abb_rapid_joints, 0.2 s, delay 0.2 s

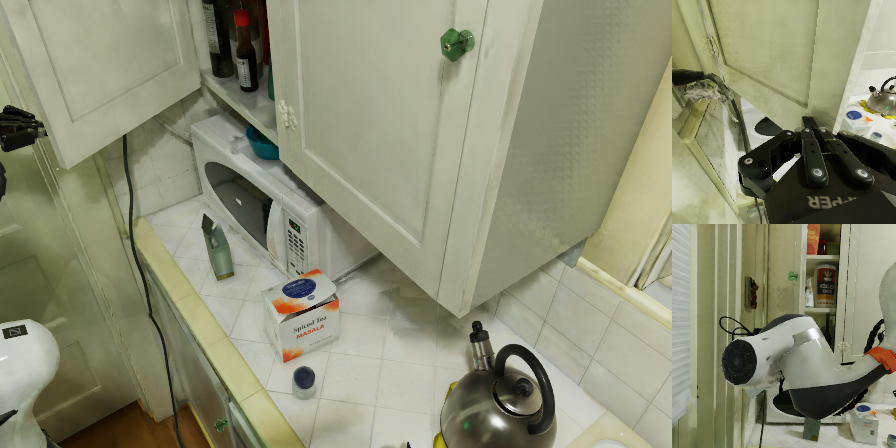R joints 59 -11 4 -130 -69 87 -58, 416 252 411, 74 -62 -27, -65 -76 -2, 0. Camera -120 -636 944, 67 36 -65, 47 -88 0
MoveAbsJ [58.9,-11.2,4.1,-130.1,-69.4,86.9,-57.7], vmax, fine, tool0;
g_MoveTo 0.0;

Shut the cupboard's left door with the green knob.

MoveAbsJ [54.5,-34.7,-6.6,-149.0,-75.8,100.5,-67.9], vmax, fine, tool0;
